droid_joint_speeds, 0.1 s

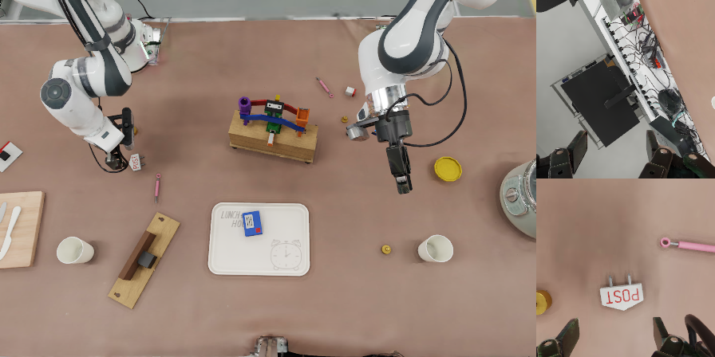R joints 22 3 -14 -150 2 153 -93, 429 -467 73, -1 0 -100, 98 19 -1, 74. L joints -38 -1 8 -132 113 137 -13, 622 314 326, 94 19 -29, -35 45 -82, 60. Camera 852 20 1050, -33 -2 -94, -1 100 -2

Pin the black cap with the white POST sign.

[0.00, 0.01, 0.01, 0.03, 0.02, -0.05, 0.02, 0.12, 0.00, 0.00, 0.00, 0.00, 0.00, 0.00, 0.00, 0.29]
